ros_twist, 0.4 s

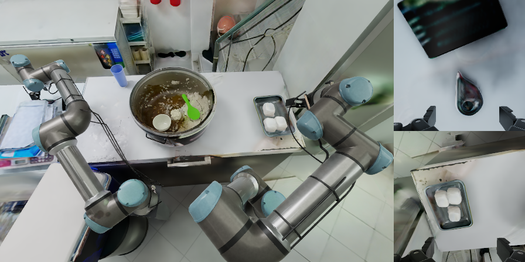R 372 -366 431, 47 -1 -88, 1 100 0, 87. L 569 1073 70, -1 27 -96, -100 -3 0, 88. Camera -141 33 1090, 47 2 -88, 8 -100 2

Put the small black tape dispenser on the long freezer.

right_twist: {linear: {x: 0.000, y: 0.000, z: 0.000}, angular: {x: 0.00, y: 0.00, z: 0.00}}
right_gripper: {position: 0.087}
left_twist: {linear: {x: 0.000, y: -0.002, z: -0.002}, angular: {x: 0.00, y: 0.00, z: 0.00}}
left_gripper: {position: 0.088}
